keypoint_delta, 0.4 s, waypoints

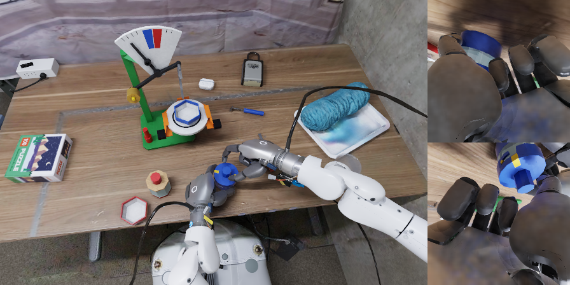R 48 695 312, -54 83 -15, 28 1 -96, 47, tips -48 -137 237, -46 -194 238, -14 -136 142, 7 -136 145, 23 -142 130. L 34 773 305, 53 74 41, -61 0 79, 62, tips -43 129 233, -44 207 234, -12 139 144, 10 141 147, 28 145 133. Camera 788, 0 86 50, 100 0 0

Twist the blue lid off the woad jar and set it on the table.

R493510499499499505502499497t500500500i500501500m500500500l500500500 L500500500526500466474500534i500500500
